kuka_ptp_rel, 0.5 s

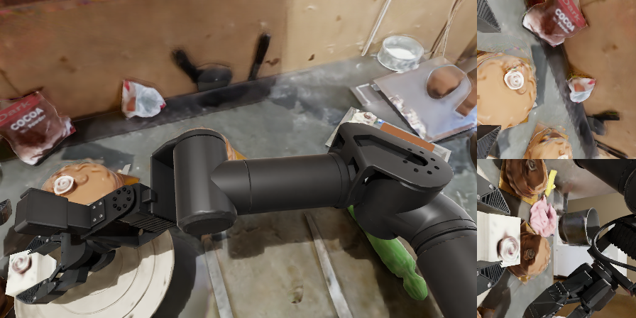R joints -85 -6 82 -96 -76 35 10, 319 343 222, -13 87 -47, 99 14 0, 57. L joints -5 53 35 -122 32 79 -45, 477 447 218, 75 -31 -58, -37 -93 1, 108. Camera 148 30 709, 57 -9 -82, -16 -99 0

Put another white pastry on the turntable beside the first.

R: PTP_REL {A1 0.03, A2 -0.04, A3 -0.03, A4 0.00, A5 0.05, A6 -0.06, A7 0.05}
R: GRIP(77.5)
